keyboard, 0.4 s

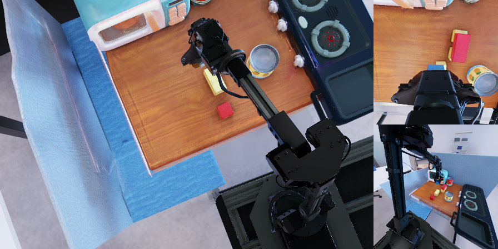R 33 844 237, 0 100 1, 89 0 45, 29. Camera 956, 0 99 11, 100 0 0

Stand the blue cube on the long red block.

> d18 f3 w38 e4 x11
